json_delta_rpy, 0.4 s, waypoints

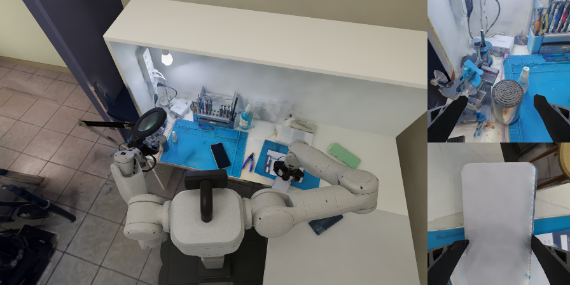R 280 -391 45, -2 -1 -100, 53 85 -2, 77. L 465 294 163, 79 -23 -57, -29 -96 -2, 82. Camera -200 -25 1215, 52 0 -85, -4 -100 -2

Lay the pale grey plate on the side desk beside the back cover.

{"right": {"position": {"x": -133.6, "y": -28.4, "z": 4.1}, "rotation": {"roll": 0.5, "pitch": -0.8, "yaw": -22.7}, "grip": 0.86}}
